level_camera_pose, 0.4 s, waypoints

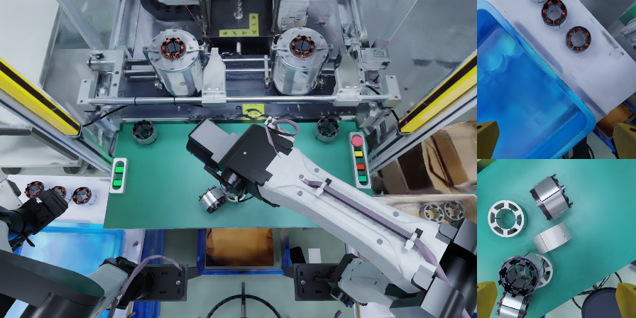R 36 572 174, 16 94 29, 83 3 -55, 86. L -473 670 95, -25 94 23, 71 2 70, 85. Camera 944, -1 94 34, 100 1 0
R509643294516594529583503445086 L382667274475594523571502570085

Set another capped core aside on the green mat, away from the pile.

R490647293521594526577501437086 L410648289480589541590500544086
